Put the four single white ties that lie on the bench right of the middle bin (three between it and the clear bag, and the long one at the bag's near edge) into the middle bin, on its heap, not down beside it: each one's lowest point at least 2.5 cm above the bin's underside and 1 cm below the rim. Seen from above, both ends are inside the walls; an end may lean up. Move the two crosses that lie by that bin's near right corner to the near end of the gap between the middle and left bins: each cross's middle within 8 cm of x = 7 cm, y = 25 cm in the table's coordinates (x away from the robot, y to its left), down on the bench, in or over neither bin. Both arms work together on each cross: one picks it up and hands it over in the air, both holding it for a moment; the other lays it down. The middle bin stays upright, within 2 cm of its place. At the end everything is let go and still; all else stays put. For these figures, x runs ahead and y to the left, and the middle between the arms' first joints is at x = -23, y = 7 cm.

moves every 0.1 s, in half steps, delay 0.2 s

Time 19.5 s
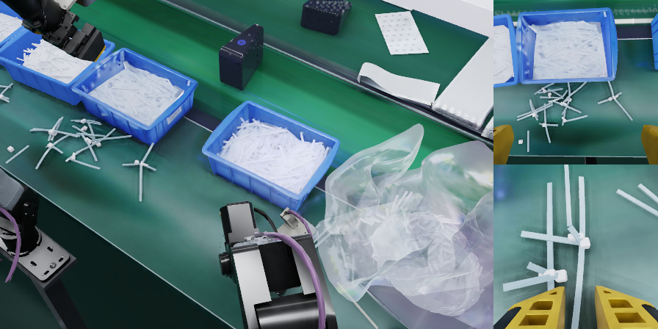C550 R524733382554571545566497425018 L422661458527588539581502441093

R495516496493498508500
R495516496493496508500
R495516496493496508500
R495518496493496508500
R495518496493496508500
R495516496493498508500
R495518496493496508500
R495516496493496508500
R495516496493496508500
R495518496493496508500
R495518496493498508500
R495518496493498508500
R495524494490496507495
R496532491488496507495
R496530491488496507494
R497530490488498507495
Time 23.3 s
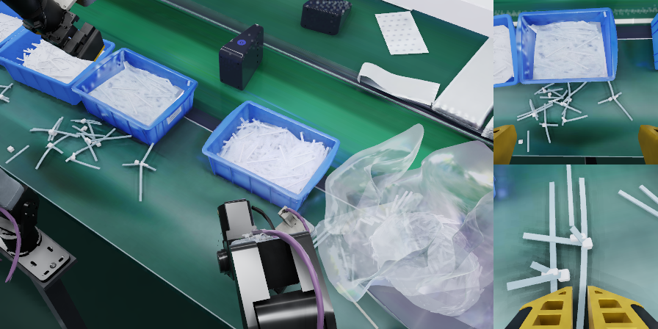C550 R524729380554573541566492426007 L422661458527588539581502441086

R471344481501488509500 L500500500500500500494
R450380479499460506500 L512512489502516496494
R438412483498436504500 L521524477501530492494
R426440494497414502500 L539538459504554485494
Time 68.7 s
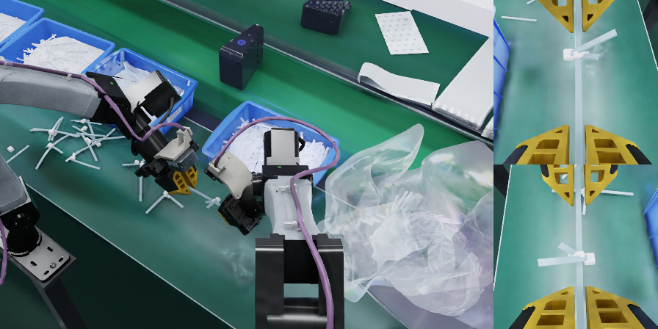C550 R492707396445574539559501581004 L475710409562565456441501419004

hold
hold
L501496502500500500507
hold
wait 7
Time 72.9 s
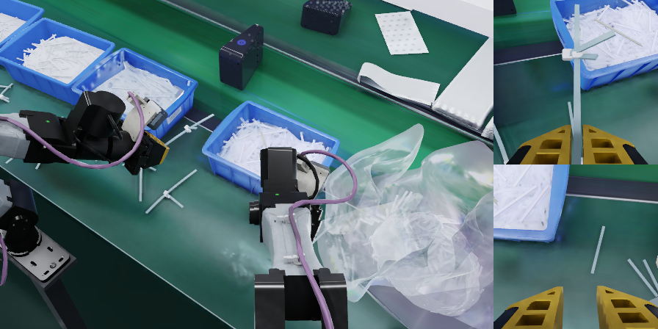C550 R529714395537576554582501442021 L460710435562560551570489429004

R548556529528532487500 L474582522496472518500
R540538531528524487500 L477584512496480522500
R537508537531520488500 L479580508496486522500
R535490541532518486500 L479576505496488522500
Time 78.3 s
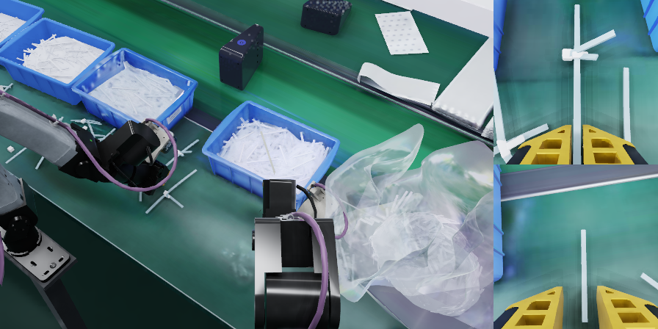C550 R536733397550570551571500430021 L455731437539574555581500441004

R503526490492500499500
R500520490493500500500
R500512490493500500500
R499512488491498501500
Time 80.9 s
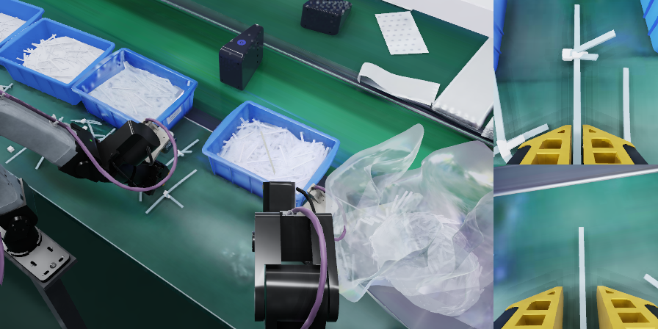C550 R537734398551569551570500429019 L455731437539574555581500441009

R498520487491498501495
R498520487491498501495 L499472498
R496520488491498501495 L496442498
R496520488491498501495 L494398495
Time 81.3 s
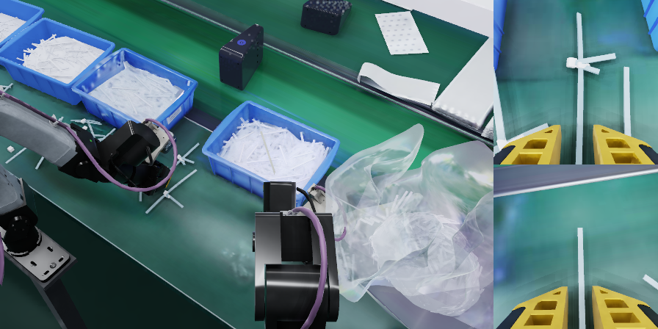C550 R537734398552569551570500429012 L455731437539574555581501441020

R493522488491498501495 L496368495
R493494488490498503495 L487360492502512503500
R493466488490498503500 L470372490504522509500
R493420488490498503500 L457410492508542514500
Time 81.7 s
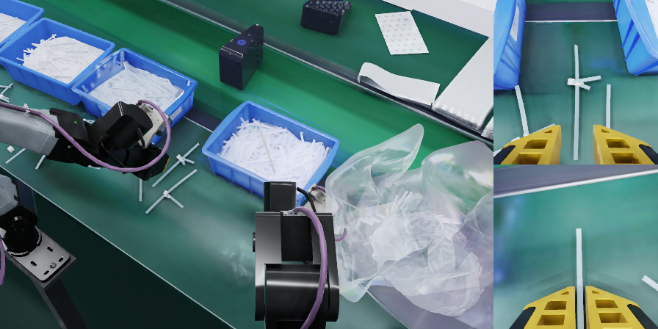C550 R537734398552569551570500429003 L456710437545569557580497440020

R493376490494498502500 L458438493509560516500
R494338505 L464454494512572513500
R492322513508498501508 L481452487514584509500
R484334522508494501500 L493442480518592504500
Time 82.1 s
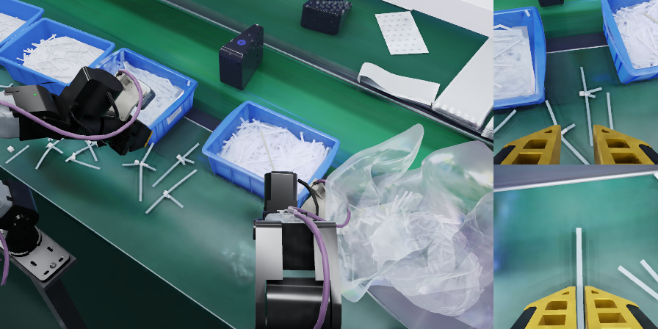C550 R537719396552573545570495429002 L446697440552568552567506426020

R474350529507492502500 L499432478519596499500
R453388561511484502500 L501426474521600495500
R436418589517478503500 L500426473521602492500
R418458614520472503500 L501436467517602493500
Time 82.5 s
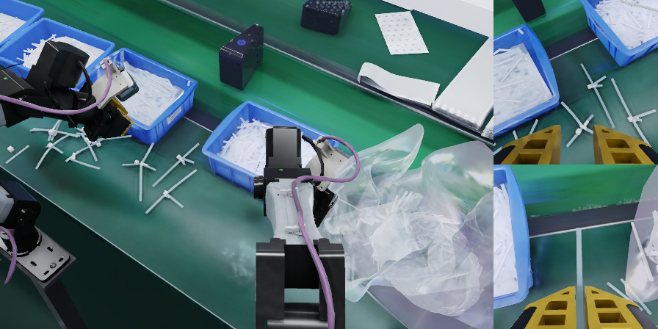C550 R536699403551570549571498429003 L441689442565566538538515409020

R411484629518468504500 L500444463511600492500
R409482640525468504500 L503484453491580491500
R409464653534466505500 L504516445474558494500
R405456655538466505500 L506534441462538495500
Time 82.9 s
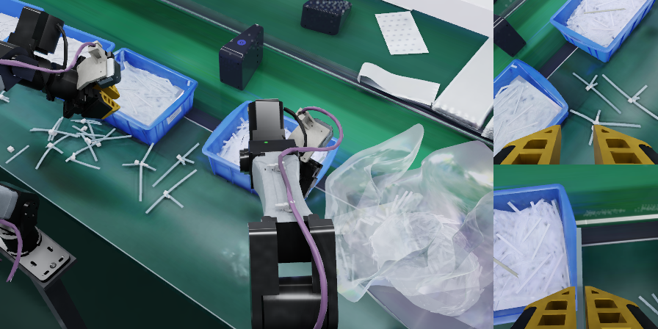C550 R527702416545571554578498437003 L439684443572567518506520402020

R406460653536466506500 L505534452460522497500
R422488614522472504500 L505516466470512492500
R439516576510478503500 L507502475479508491500
R457532536500484500500 L506494478482506489500
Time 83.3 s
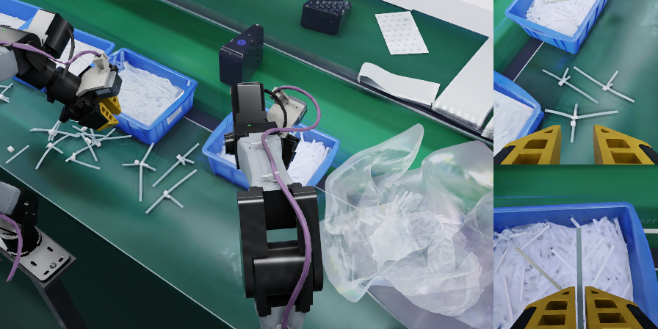C550 R517704434537568564585504447003 L439691438570571500492507401020

R467538519496488501500 L507494483485506489500
R469534512496488501500 L507494483485504489500
R472536506493490500500 L508494484485504489500
R470524507496490501500 L508494484485504489500
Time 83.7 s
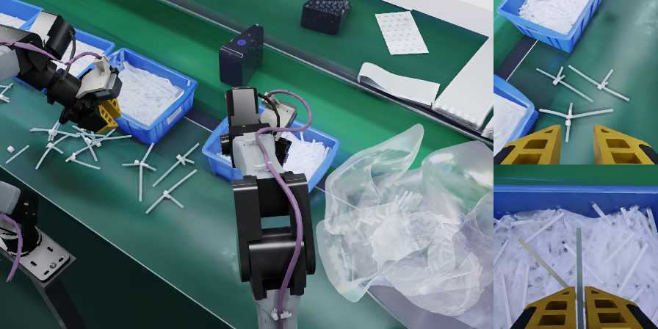C550 R516714435535572559586499449003 L438691437570571498491506401020

R471510508498490501500 L508494484485504489500
R471498511503490500500 L508494484485504489500
R472490513506490501500 L508494484485504489500
R472490513506492501500 L508494487487504489500
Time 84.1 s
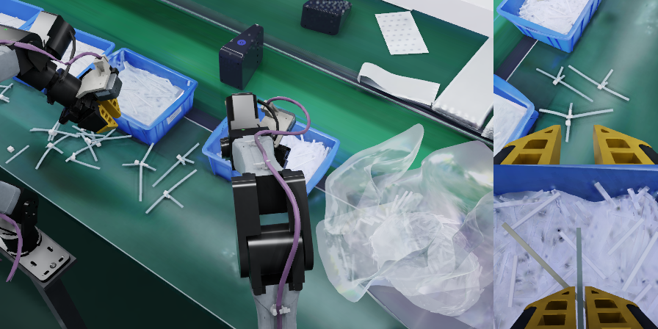C550 R516718434535574557586497450003 L439691437571571498491505401020

R472490513507492502500 L506492491490502490500
R472490513507492502500 L505492494494502492500
R472490513507492502500 L504494495496502495500
R472490513507492502500 L502496496
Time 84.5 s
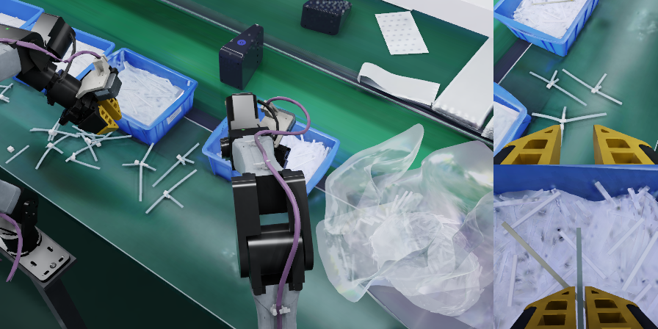C550 R516718434535574557586497450003 L439691435573568494491501400020

R472490513507492502500 L503496498
R475490513506492501500 L503496498
R482490513506494501500 L503494498
R492490513506496501500 L503494498
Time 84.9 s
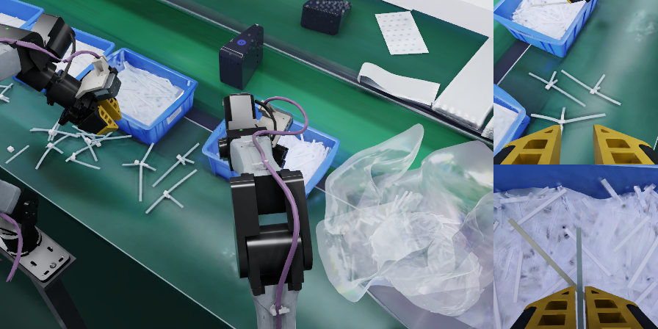C550 R514718435534575557588497452003 L439691435573568493490501400020

R497490512506498501500 L503494498
R499490513506500501500 L503494498
R499490513506500501500 L503494498
R499490513506500501500 L503496500
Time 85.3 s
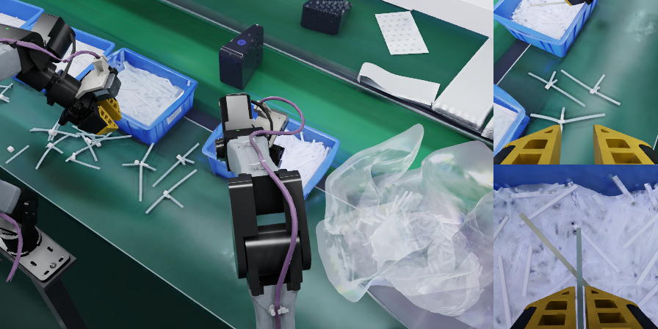C550 R513718435533575558588497453003 L439691435573568493490500400020

R499490513506500501500 L503496500
R499490513506500501500 L501496502
R499490513506500501500 L501496502
R499490513506500501500
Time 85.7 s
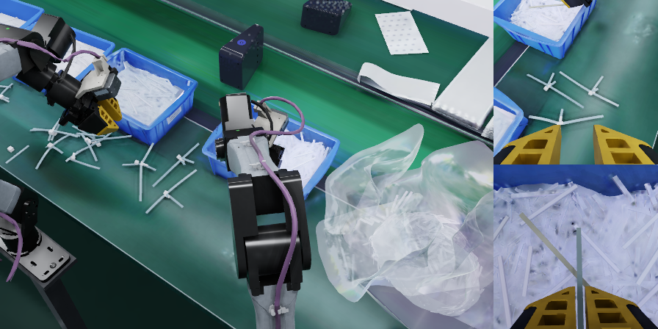C550 R513718435533575558588497453003 L439691435573568492490500401020

R498490511 L501496502
R500490510 L501496502
R500490507 L501496502
R500490507 L501496502
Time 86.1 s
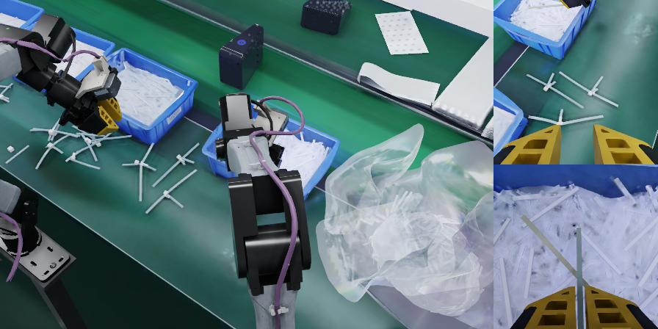C550 R513718435533574558588498453003 L439691435573568492490500401020

R500492507 L501496502
R500492507 L501496502
R499492506
R501492504
R501492504
R501492504
R501492504
R501492504
R501492504
R501494504
R501496504
R501498502
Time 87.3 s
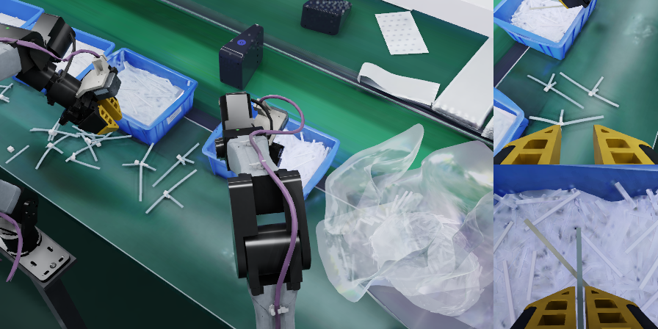C550 R512717436533574559588499453003 L439690435574567492490500401020

hold
hold
hold
R502500499500500500517
R502500499500500500517
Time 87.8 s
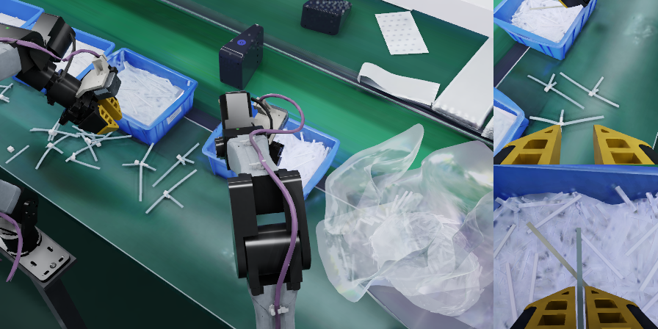C550 R512717436533573560588499453006 L439690435574567492490500401020

R500500500500500500510
hold
hold
hold
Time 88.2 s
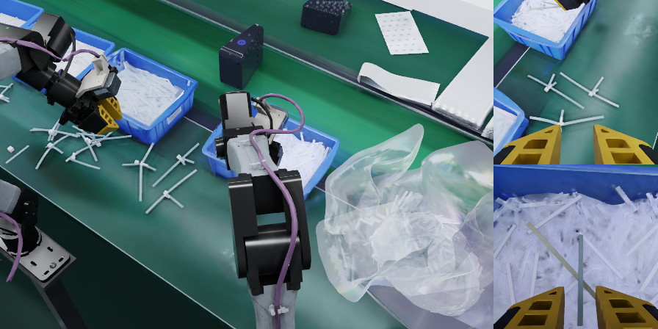C550 R512717436533573560588499453019 L439690435574567492490500401020

R500470497504500499500
R501442494510500500500
R511406475517498500500
R523368456523496498500
R546378417525492497500
R564412391522490496500
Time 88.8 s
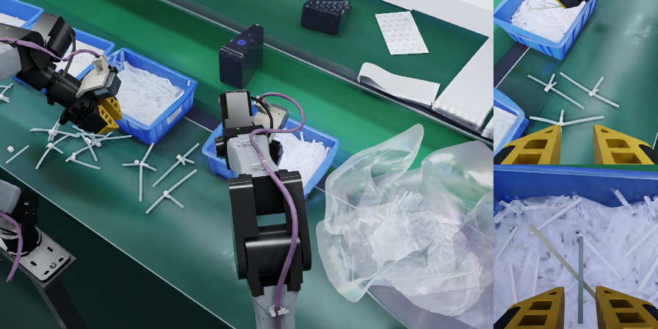C550 R512711434532572562589500454019 L439690435574567492490500401020

R583464376514488495500
R585490379510486493500
R574492384512482493500
R568482386517480493500
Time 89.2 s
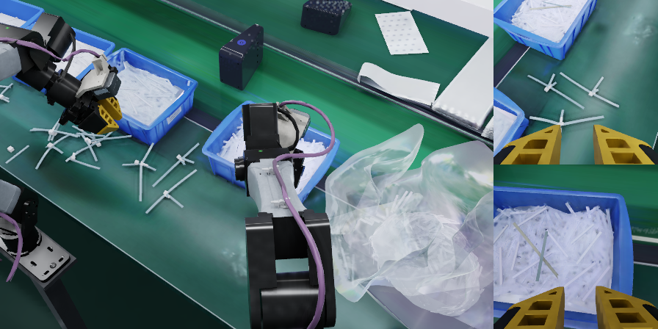C550 R525703415531567568590501457019 L439690435574567492490500401020

R565476389519480491500
R565478389519478491500
R559504390519478491500
R553528392517478490500
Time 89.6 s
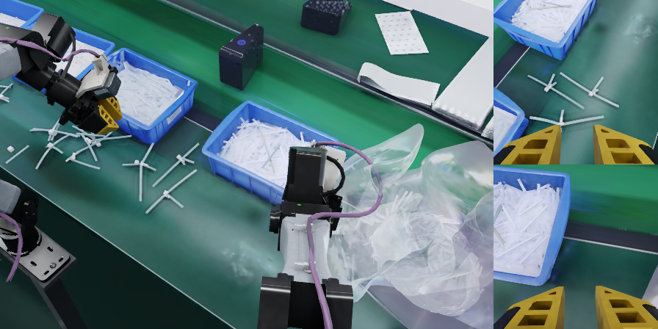C550 R541702393530562573592501461019 L439690435574567492490500401020

R538560406517478490500
R528574423521478487500
R513578453522478489500
R502574476523480488500
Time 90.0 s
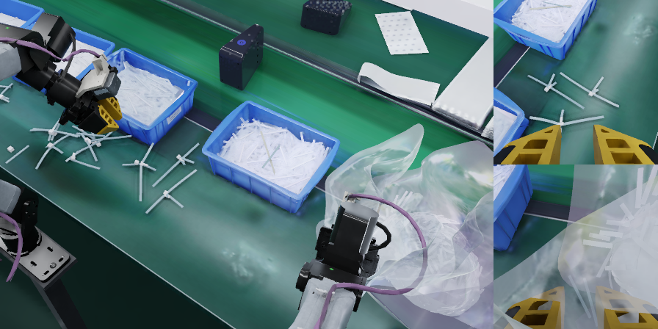C550 R550714377529560575593500464019 L439690435574567492490500401020

R497558502523482488500
R494546509522486489500
R501500519525490487500
R506466522530494483500
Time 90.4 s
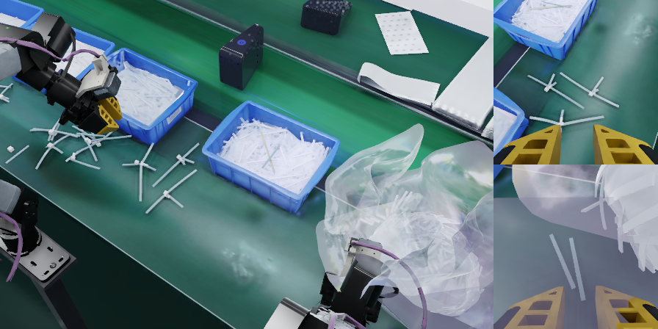C550 R550731372524559577595501469019 L439690435574567492490500401020

R505458516525496487500
R498478504514496492500
R489504491503496500500
R485518483498498504500
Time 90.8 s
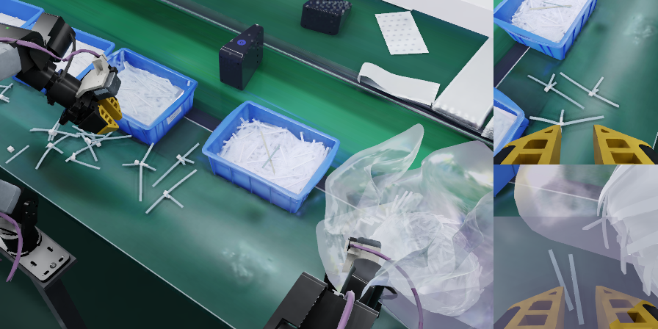C550 R552727376527549583596497471019 L439690435574567492490500401020

R483524480495498506500
R482524479493498508500
R483520480495498506500
R483520480495498506500
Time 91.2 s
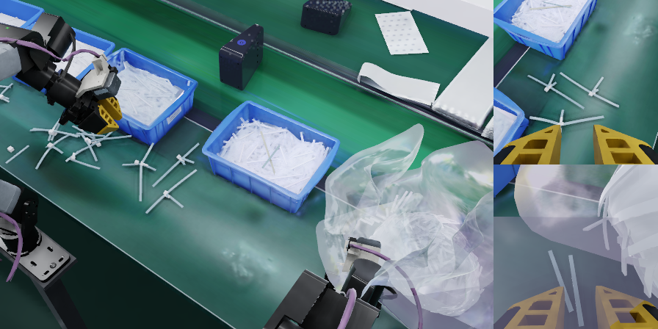C550 R552728376526550583596498471019 L439690435574567492490500401020

R483520480495498506500
R483520480495498506500
R483520480495498506500
R485516483496498505500
R491506491
R496500495
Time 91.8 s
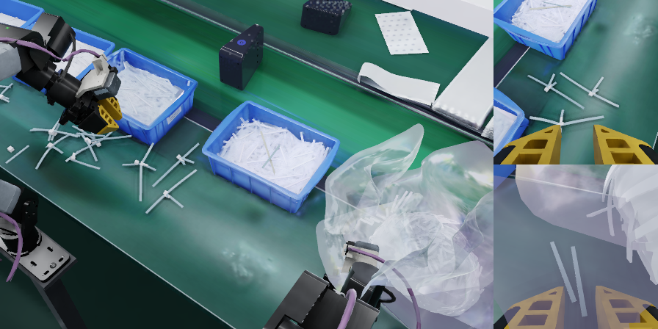C550 R550730374525552582596499471019 L439690435574567492490500401020

hold
hold
hold
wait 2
R500496500
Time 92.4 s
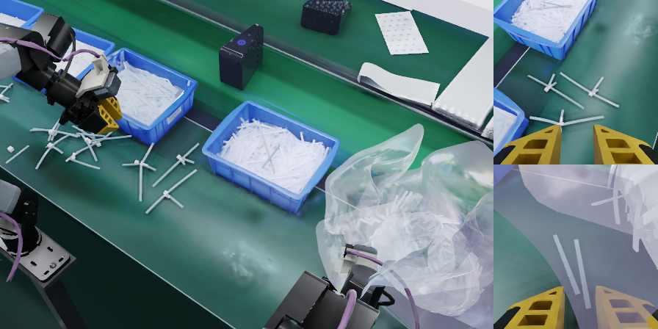C550 R550731373524553581596500472019 L439690435574567492490500401020

R501494502
R501494502
R501494502
R511502505498502501500
R520512507495504504500
R517520507494504505500
R511526509492502506500
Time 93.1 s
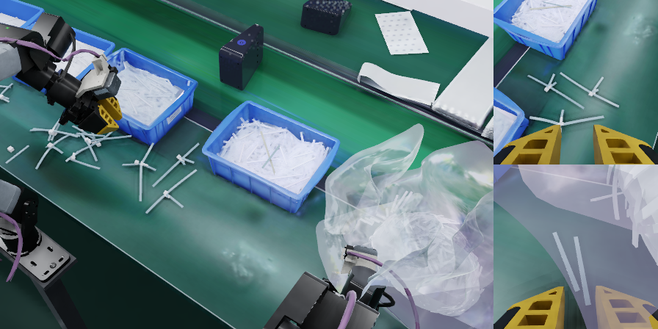C550 R551732372525554580596500471019 L439690435574567492490500401020

R507522510494500505500
R504526505492500506500
R502518503494500505500
R504512502494502502500
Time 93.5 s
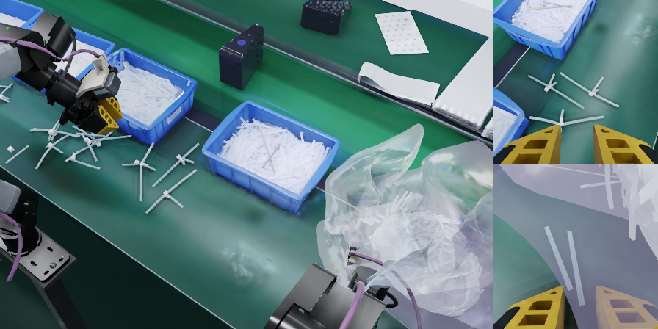C550 R551734373524555580596501471019 L439690435574567492490500401020

R503512500494502502500
R503512500494502502500
R503512500494502502500
R503512500494502502500
R503512500494502502500
R503512500494502502500
R503512500494502502500
R503512498494502502500
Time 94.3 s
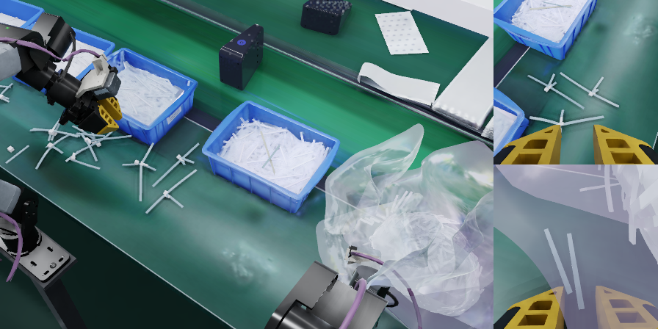C550 R552734374524555580596501471019 L439690435574567492490500401020

R501512494495502504500
R500512493495502504500
R498512494494502502500
R498512494494502502500
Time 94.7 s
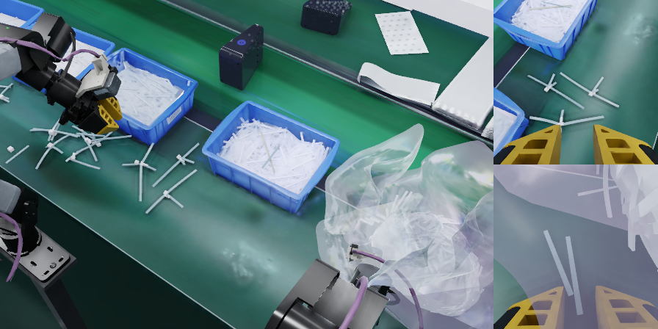C550 R552734374524555580596501471019 L439690435574567492490500401020

R498512494494502502500
R500512493495502504500
R499516491494502505495
R497522490491502504495
R496522491491502504495
R496520491491502504495
R496520488491502504495
R496520488492502506495
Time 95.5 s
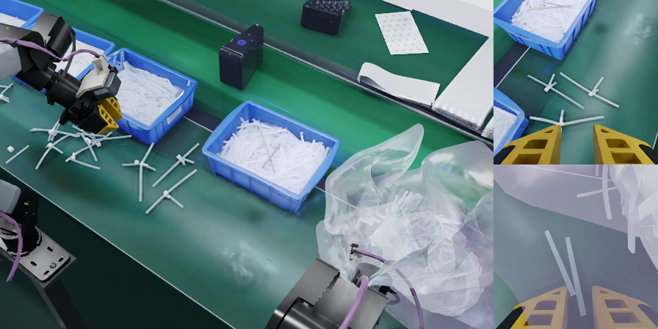C550 R552734375524555580596501471012 L439690435574567492490500401020

R496520488492502506495
R496520488492502503495
R493520488491502504495
R493520488491502504495
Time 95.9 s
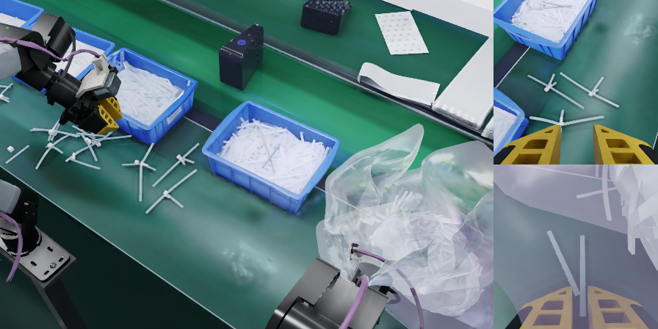C550 R552734375524555580596501471006 L439690435574567492490500401020

R495520486492502506508
R496520488492502506500
R495520486492502506500
R492520489492500506500
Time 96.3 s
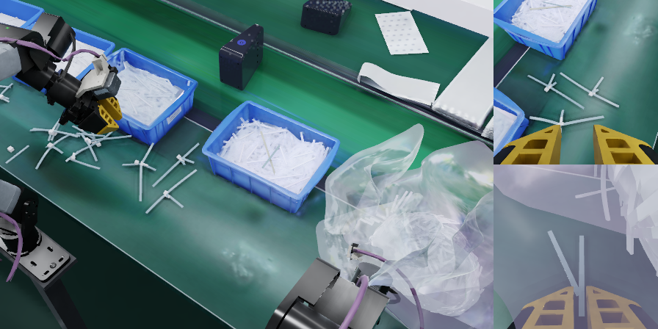C550 R553734375524555580596501470005 L439690435574567492490500401020

R492520489492500506500
R492520489492500506500
R493520488494500505500
R492520489492500506500
R492520489492500506500
R492520489494500505500
R495520489494500505500
R495516489494500505514
R494512492495500504510
R497500492497502500505
R501488494500502497500
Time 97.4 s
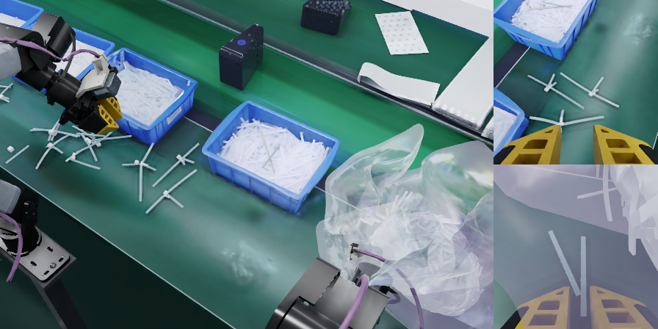C550 R552734375523555580596502471017 L439690435574567492490500401020

R502476493505502494500
R504464492509502491500
R504464492510502490500
R505468494510502490500
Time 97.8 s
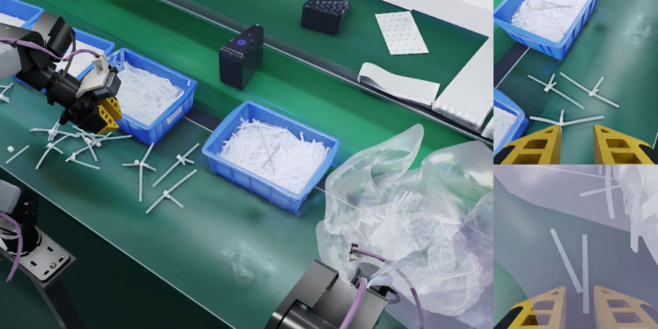C550 R552733374523556580596502471016 L439690435574567492490500401020

R505486494505502494500
R504498495502502496500
R504506495500502497500
R502516493499502498500
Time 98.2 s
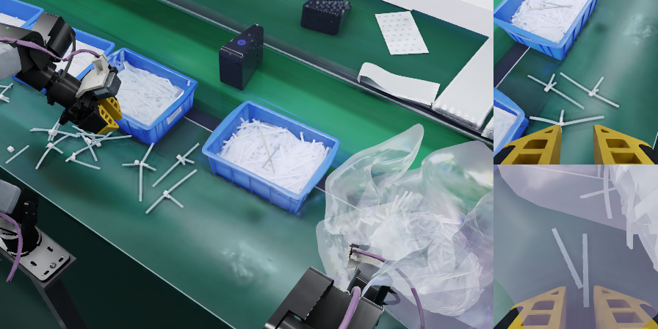C550 R551733373523556579596502471016 L439690435574567492490500401020

R501520492497502500500
R498524487494502502500
R498518487496502501500
R498510487
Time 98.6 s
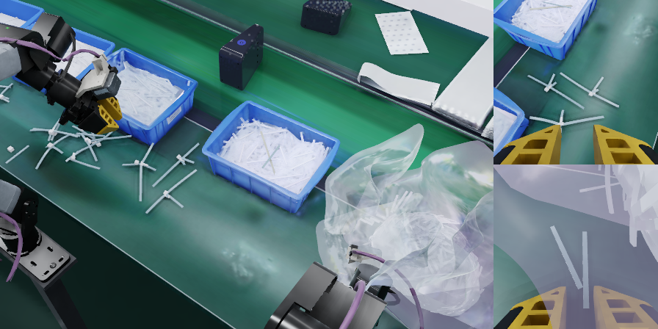C550 R552734374523556580596502471016 L439690435574567492490500401020

R498510487
R497510485
R498510487
R498510487
R498510487
R498510487
R498510487
R498510487
R498510487
R498508487
R498510487
R498508487
R498508487
R497514485496502501495
R497518485494502502495
R494518485494502502495
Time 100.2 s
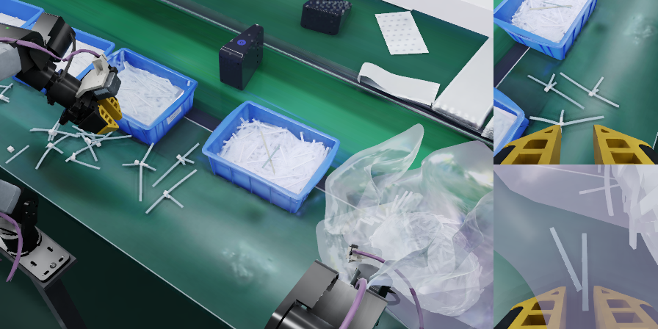C550 R552734374524555580596501471014 L439690435574567492490500401020

R492518486494502505495
R492518486494500505495
R489518485494500505495
R488518487494500505500
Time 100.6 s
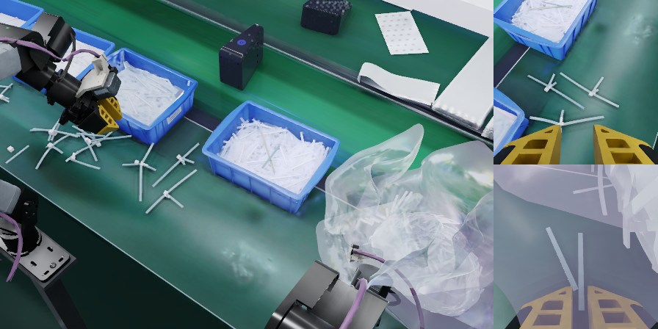C550 R553734374525556579595501470003 L439690435574567492490500401020

R488518487494500505500
R488518487494500505500
R491518487494500505500
R489518485494500505508
R491516487494500505500
R491516487495500504500
R491516487495500504500
R491516487495500504500
R491516487494500505500
R489516488494500505500
R491516487495500504500
R491516487495500504500
R491516487495500504500
R491516487494500505500
R486490481494500505500
R482462476495500504500
R479418471
R482380476
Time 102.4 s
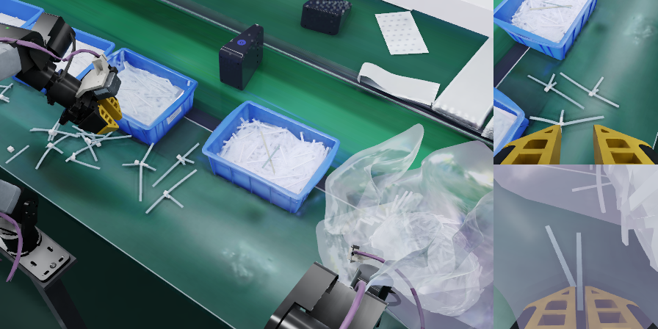C550 R551733371524559578595502470003 L439690435574567492490500401020

R489356485
R495342496
R491350511
R485358523
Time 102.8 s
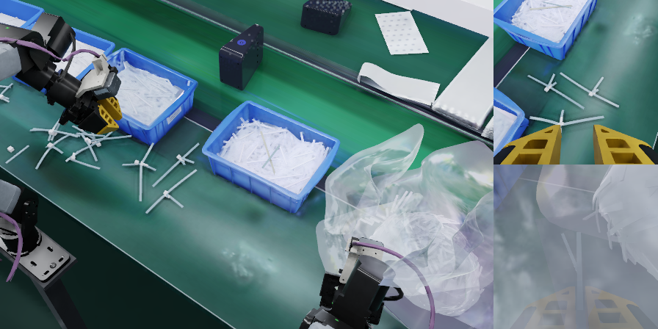C550 R549711368524558578595502470003 L439690435574567492490500401020

R469394562501500502500
R461422595506502501500
R457452621510506500500
R463458633514512499500
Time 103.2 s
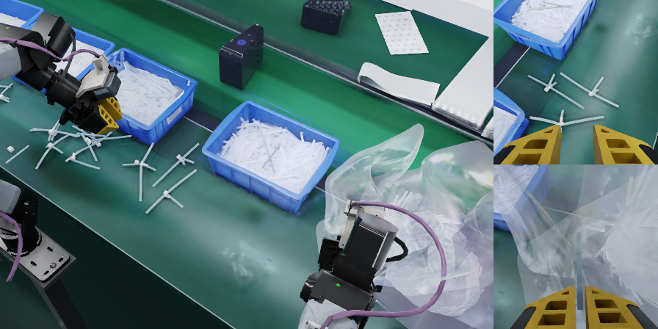C550 R541700377516564575597503476003 L439690435574567492490500401020

R470442643524516495500
R474414662537516493500
R473408670542516494500
R470414670542514497500
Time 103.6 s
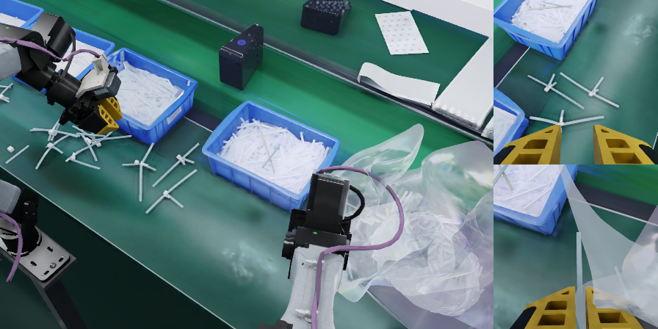C550 R531706394515571569597502477003 L439690435574567492490500401020

R464418667539514499500
R461418667539512499500
R456420668537510500500
R454426665536510501500
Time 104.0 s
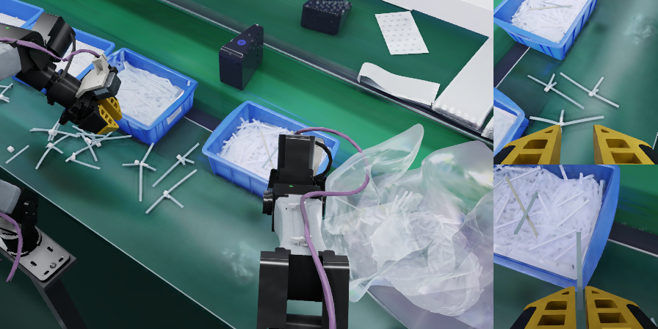C550 R524705413516569570597502476003 L439690435574567492490500401020

R463458633524510502500
R470490598513510501500
R487518547500510500500
R497532520494508499500
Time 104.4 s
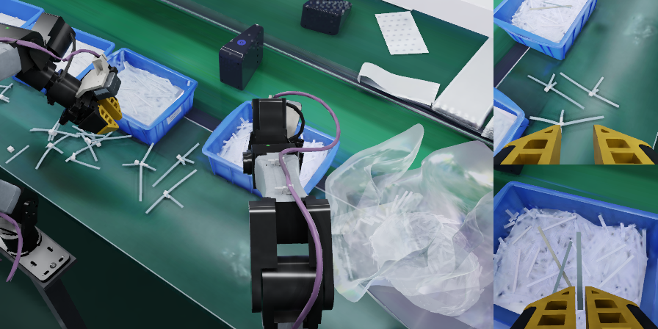C550 R517706432517567573597503476003 L439690435574567492490500401020

R503526508494508499500
R503520508499506498500
R503502515504506499500
R503488520510506500500
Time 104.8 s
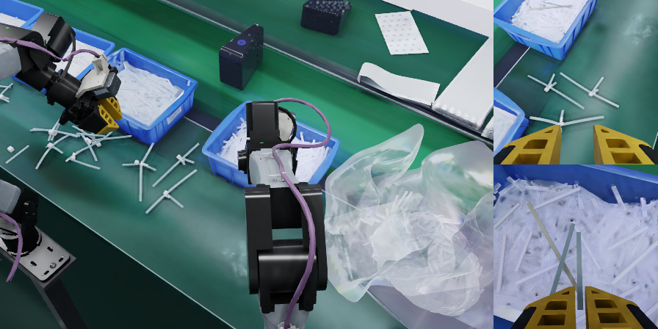C550 R516716430518575563597499474003 L439690435574567492490500401020

R502480523513506498500
R502480523512506499500
R502480523513506498500
R502480523513506498500
R502480523512506499500
R500480524513506501500
R500480524513506501500
R500480524513504501500
R500480524513504498500
R500480524513504498500
R500480524513504498500
R500480524512504499517
R500480524512504499517
